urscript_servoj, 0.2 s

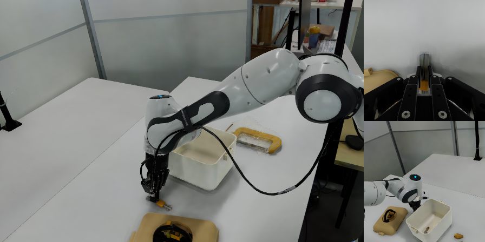R joints 7 31 5 -98 20 129 -5, 654 196 18, -3 32 -95, 5 -95 -32, 16. Camera 138 710 787, 49 -67 -55, -83 -55 -7
servoj([0.1294, 0.5456, 0.0801, -1.7026, 0.3479, 2.2546, -0.0818])
rq_move(210)

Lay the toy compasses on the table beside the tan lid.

servoj([0.1245, 0.5331, 0.0881, -1.7155, 0.3629, 2.2695, -0.0891])
rq_move(255)
